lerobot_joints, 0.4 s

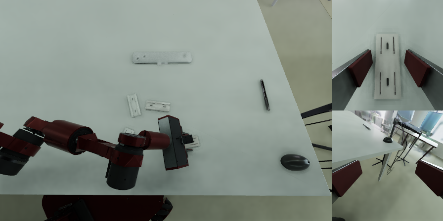R joints 72 -68 -83 -117 15 32 -9, 394 -422 89, 93 0 -37, 11 -95 29, 91. L joints -100 -122 143 -73 25 75 -26, 507 -89 22, 47 -28 -84, -51 -86 0, 53. Camera 396 -94 559, 24 28 -93, 77 -64 0
{"right_j1.pos": 72.3, "right_j2.pos": -68.1, "right_j3.pos": -83.5, "right_j4.pos": -116.9, "right_j5.pos": 15.0, "right_j6.pos": 31.6, "right_j7.pos": -9.4, "right_grip.pos": 99, "left_j1.pos": -100.4, "left_j2.pos": -122.1, "left_j3.pos": 143.5, "left_j4.pos": -72.8, "left_j5.pos": 24.6, "left_j6.pos": 74.9, "left_j7.pos": -26.1, "left_grip.pos": 58}

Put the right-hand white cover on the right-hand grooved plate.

{"right_j1.pos": 72.3, "right_j2.pos": -68.1, "right_j3.pos": -83.5, "right_j4.pos": -116.9, "right_j5.pos": 15.0, "right_j6.pos": 31.6, "right_j7.pos": -9.4, "right_grip.pos": 99, "left_j1.pos": -100.3, "left_j2.pos": -122.1, "left_j3.pos": 143.4, "left_j4.pos": -72.7, "left_j5.pos": 24.6, "left_j6.pos": 74.8, "left_j7.pos": -26.2, "left_grip.pos": 49}
